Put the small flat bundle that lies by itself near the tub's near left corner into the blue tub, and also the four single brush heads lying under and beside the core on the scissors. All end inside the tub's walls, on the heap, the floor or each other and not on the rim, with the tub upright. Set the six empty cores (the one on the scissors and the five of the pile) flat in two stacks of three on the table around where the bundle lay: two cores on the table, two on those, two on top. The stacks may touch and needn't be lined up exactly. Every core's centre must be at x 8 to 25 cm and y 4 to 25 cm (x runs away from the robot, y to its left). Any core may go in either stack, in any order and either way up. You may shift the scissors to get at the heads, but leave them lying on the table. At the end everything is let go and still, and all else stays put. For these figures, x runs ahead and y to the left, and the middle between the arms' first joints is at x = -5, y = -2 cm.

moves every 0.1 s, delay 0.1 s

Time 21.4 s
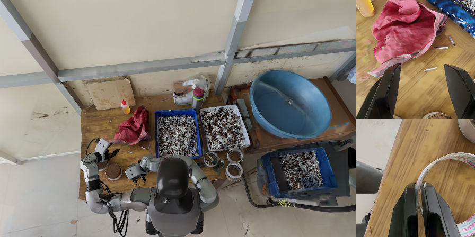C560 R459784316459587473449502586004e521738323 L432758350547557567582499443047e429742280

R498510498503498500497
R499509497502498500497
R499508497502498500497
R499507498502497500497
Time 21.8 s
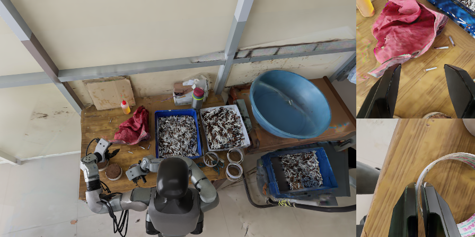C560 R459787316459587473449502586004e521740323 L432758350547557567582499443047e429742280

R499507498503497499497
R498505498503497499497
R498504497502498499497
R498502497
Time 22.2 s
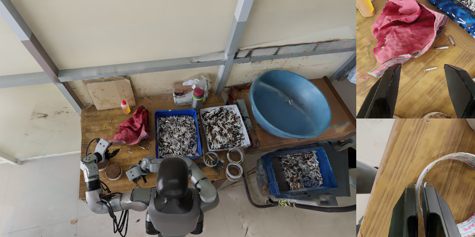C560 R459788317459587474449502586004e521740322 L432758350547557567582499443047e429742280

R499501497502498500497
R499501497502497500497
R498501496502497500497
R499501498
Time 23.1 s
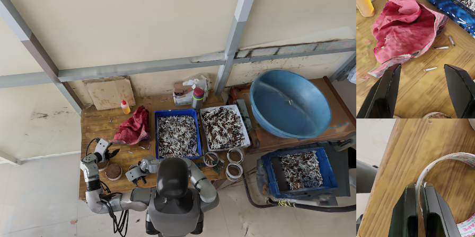C560 R459789316460588474447500585004e520741322 L432758350547557567582499443047e429742280

R500500499500500500523
R500500500500500500517
hold
hold
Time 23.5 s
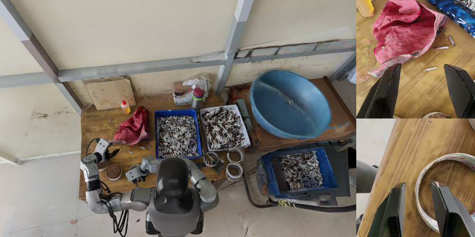C560 R459789316460588474447500585025e520740322 L432758350547557567582499443047e429742280

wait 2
R501484500499504502500
R501468500498508505500
R509460503496511507500
R518462506495512507500
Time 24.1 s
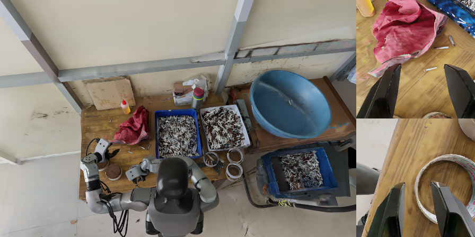C560 R459783317456587476451499587026e522740324 L432758350547557567582499443047e429742280

R527469510495512507500
R529473509496511507500
R532480510497511508500
R534484511497511508500
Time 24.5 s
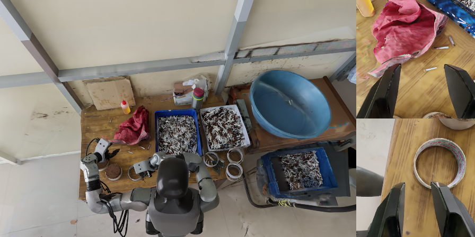C560 R468774321446582480465500594026e533741327 L432758350547557567582499443047e429742280

R536489513498511508500
R536491514499510508500
R536493513499510508500
R536493514499510508500
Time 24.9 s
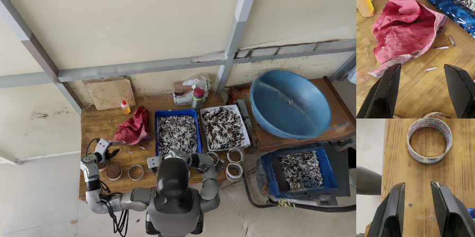C560 R482771326437577486479501598026e547746327 L432758350547557567582499443047e429742280

R535493513500509508500e546501487
R535493514500509508500e547498483
R535493512500509508500
R534493511500509509500
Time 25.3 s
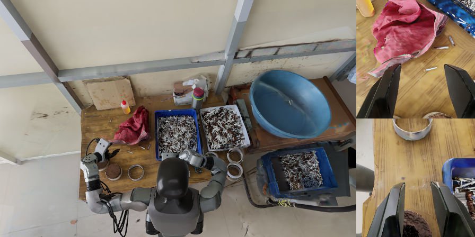C560 R495771332431572494492501600026e564747322 L432758350547557567582499443047e429742280

R535493512501509507500
R536493512501509506500
R537493511501510505500
R538494510502511504500
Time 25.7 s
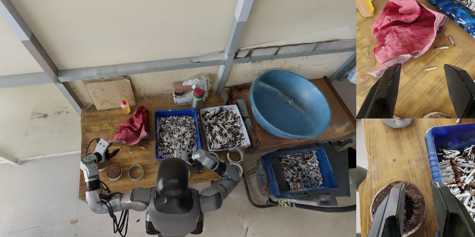C560 R509770336426567502504502600026e577747312 L432758350547557567582499443047e429742280

R538493508502510503500
R539493506502510501500
R540494505501510500500
R541495504501511499500
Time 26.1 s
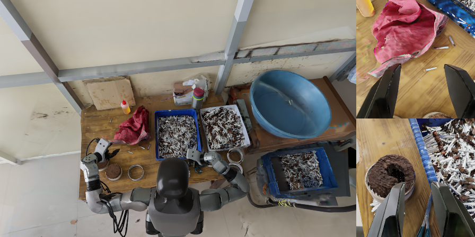C560 R523770338426566512517502598026e585745300 L432758350547557567582499443047e429742280

R541495502500511497500
R541496500500511496500
R541496498499511494500
R541496496499511493500
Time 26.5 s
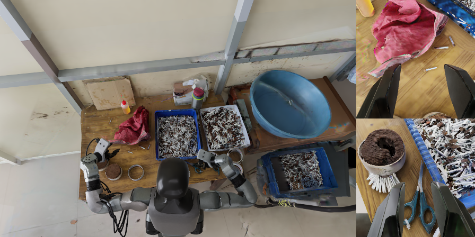C560 R537771337431570520530503595026e590740289 L432758350547557567582499443047e429742280

R542496494498511492500
R542497493497511492500
R543497493497511490500
R543497494497510490500
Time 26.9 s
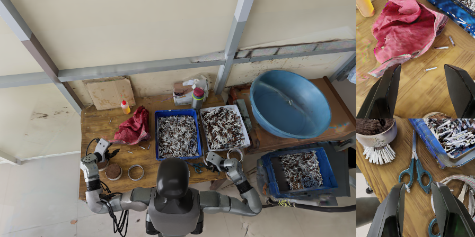C560 R551771334440576524543505590026e591736280 L432758350547557567582499443047e429742280

R544498493496511490500
R545499493495511490500
R542500492495510491500
R537501493495509492500
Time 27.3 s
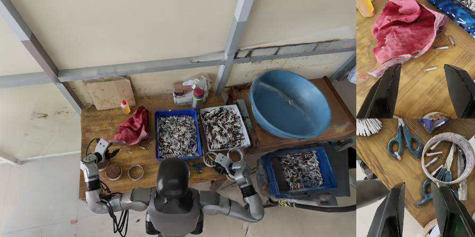C560 R564772331451584526554505584026e591733275 L432758350547557567582499443047e429742280

R530501494497508493500
R520500497498505496500
R516500497498504496500
R516500497497504497500
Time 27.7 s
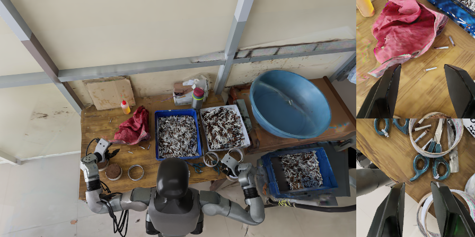C560 R573772329459587526560505580026e591732272 L432758350547557567582499443047e429742280

R516501496497504496500
R515501497497504497500
R512500497498503497500e500488498
R511500497498502497500e500488499
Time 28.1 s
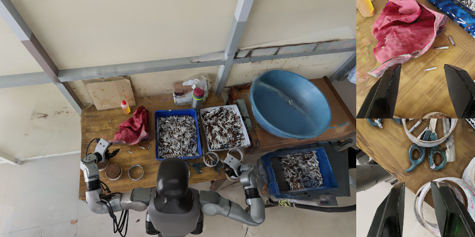C560 R577773328462589525563505577026e591731272 L432758350547557567582499443047e429742280

R509499498499502498500
R508498500
R509499499499502499500
R507500499498502499500
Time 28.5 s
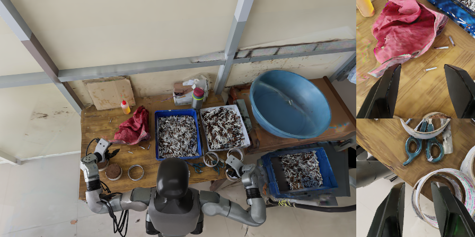C560 R579773327464590525565505576026e591729271 L432758350547557567582499443047e429742280

R506500499
R504500498
R503500498
R503500498
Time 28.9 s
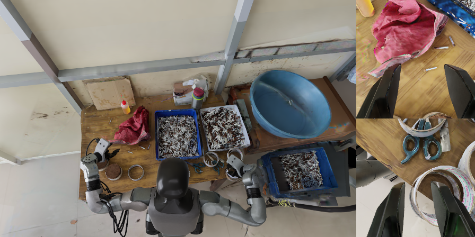C560 R580773327464590525565505575026e591728271 L432758350547557567582499443047e429742280

R503500499
R502500499
hold
hold
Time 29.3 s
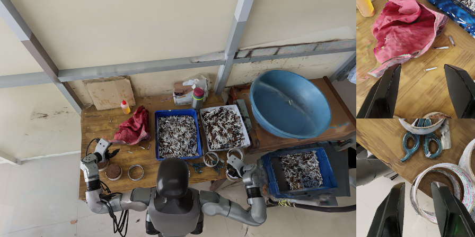C560 R581773327465591524566506575026e591728271 L432758350547557567582499443047e429742280

hold
hold
R501509498
R501518497500500499500
R500525495
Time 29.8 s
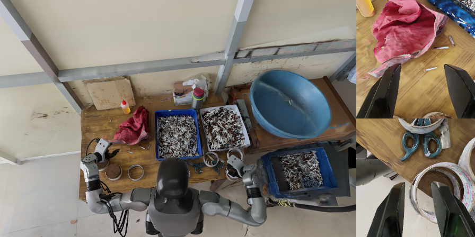C560 R581774327465591524566506575026e591728271 L432758350547557567582499443047e429742280

R500527495
R500521496
R500515496
R500508497500500500475
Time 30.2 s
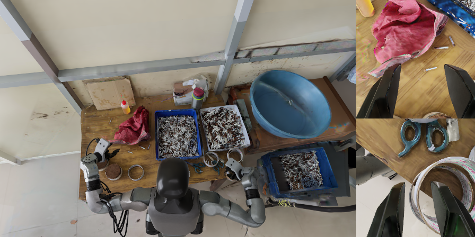C560 R581782325466591524566505575026e590731270 L432758350547557567582499443047e429742280

R499504499500500500475
R499502499500500500487
R499502499
R499502499
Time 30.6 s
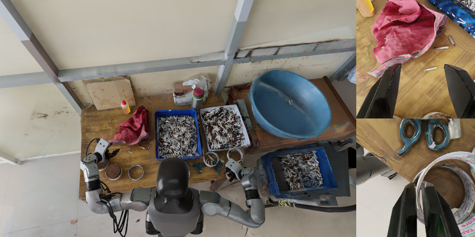C560 R582783325466591524566505575005e590731270 L432758350547557567582499443047e429742280

R499502499
R499494497
R499485496
R500474495
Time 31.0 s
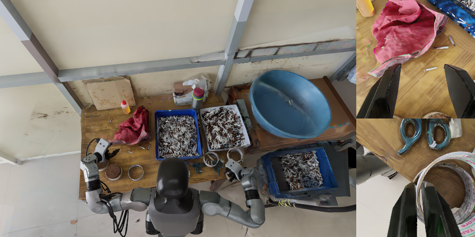C560 R582782324466591524566505575005e590731269 L432758350547557567582499443047e429742280

R499466497
R498475499
R498485502
R499495502
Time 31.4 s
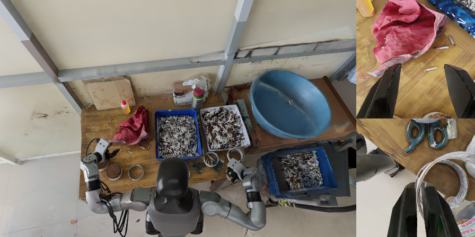C560 R582774323467591524567505574005e590728267 L432758350547557567582499443047e429742280

R499497501
R499498501
R499498501
hold
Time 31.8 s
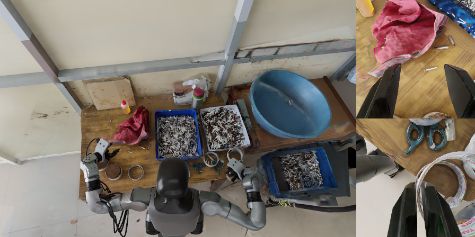C560 R582773323467591524567505574005e590728267 L432758350547557567582499443047e429742280

hold
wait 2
R490495503502495502496
R480491506504491505496
R469487510507487507496
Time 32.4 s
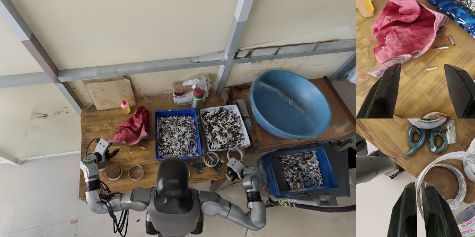C560 R580772324464590524564505576005e590728268 L432758350547557567582499443047e429742280

R465486511508485509496
R462488511507484510496
R461491510506484510496e503496512
R459494509505484511496e503495514
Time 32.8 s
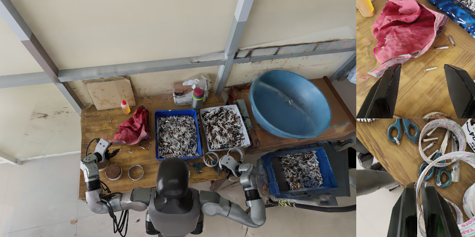C560 R568767328452584525550502587005e591729271 L432758350547557567582499443047e429742280

R458496509505485512496
R458497510505485513496
R459500508504485512496
R460501508502485512496
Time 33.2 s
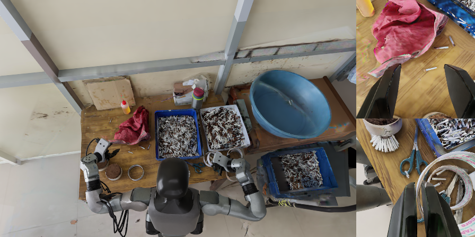C560 R554765332437575521531500595005e592728277 L432758350547557567582499443047e429742280

R461503508501486512496
R461504505499487511496
R462507502498488510496
R461508499497488507496
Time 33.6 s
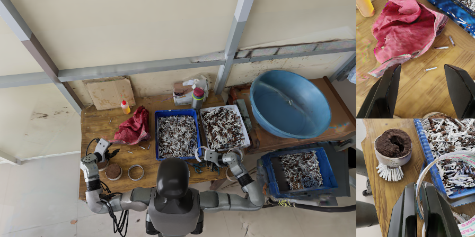C560 R539763336425565512513497599005e591729287 L432758350547557567582499443047e429742280

R462509498496488505496
R463509497496489501496
R461508494497488500496
R461508492498489498496
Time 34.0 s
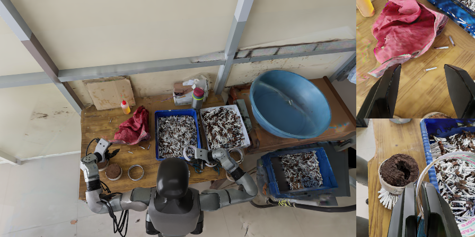C560 R525763336419559500499499600005e588736298 L432758350547557567582499443047e429742280

R461507492498489497496
R462507491499489495496
R462507491499490494496
R463507490500490493496
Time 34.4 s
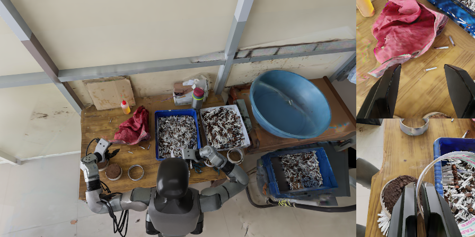C560 R511764334421561488485500599005e581741310 L432758350547557567582499443047e429742280

R463507489500491492496
R463507488501491491496
R464507489502492491496
R465507490503493490496
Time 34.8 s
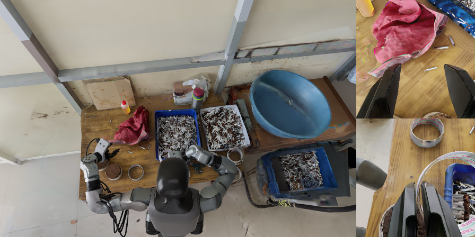C560 R497765329428566479473500596005e569741321 L432758350547557567582499443047e429742280

R465507490503493490496
R465507490503493489496
R465507491504493489496
R465506491505493489496
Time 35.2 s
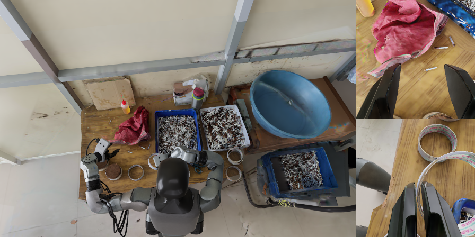C560 R484766324437574474463501593005e553739329 L432758350547557567582499443047e429742280

R464506491505493490496
R464505492506493490496
R464505493506493491496
R464508493506493491496
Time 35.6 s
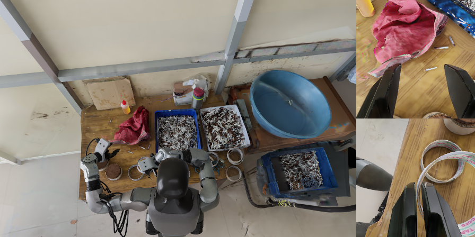C560 R471767319448581472454501589005e536734330 L432758350547557567582499443047e429742280

R465511493506494492496
R474519496505495494496
R485524501505497496496
R491525503504498497496
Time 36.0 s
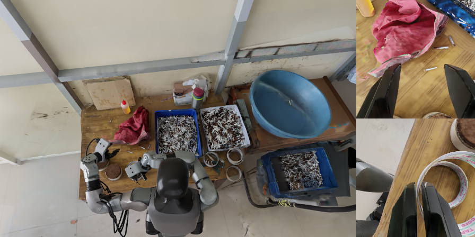C560 R461771316457586472448502585005e523731326 L432758350547557567582499443047e429742280

R495516501504498499496
R497513502503499499496
R499512502503499500496
R498513501503499500496
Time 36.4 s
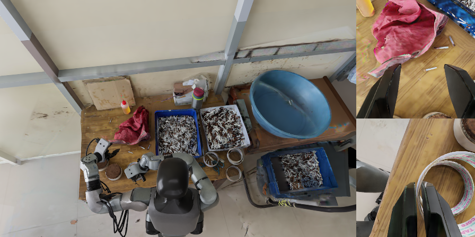C560 R459777316459587472448503585005e521733325 L432758350547557567582499443047e429742280

R499511500503498500496
R499509500503498500496
R499508500503498500496
R498507500503498499496
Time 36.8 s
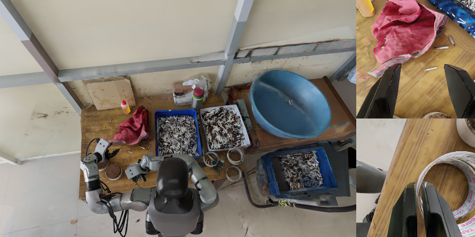C560 R459781316458587472448503585005e521736324 L432758350547557567582499443047e429742280

R498507500503498499496
R498507500503498500496
R499505500503498500496
R499503500503498500496
